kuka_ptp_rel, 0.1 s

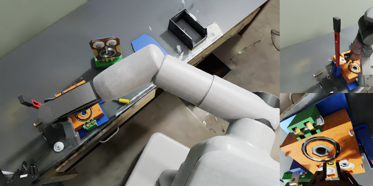R joints 93 -1 -126 -52 11 19 69, 546 -69 78, 22 -31 -92, 82 58 0, 20. L joints -67 75 79 -104 -71 17 -23, 506 192 231, 56 -66 -50, -76 -65 0, 18. Camera 193 22 965, 16 -28 -95, -87 -49 0

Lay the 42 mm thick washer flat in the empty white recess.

R: PTP_REL {A1 1.15, A2 0.35, A3 0.28, A4 -0.81, A5 0.23, A6 0.03, A7 0.68}
R: GRIP(19.3)
L: GRIP(17.7)
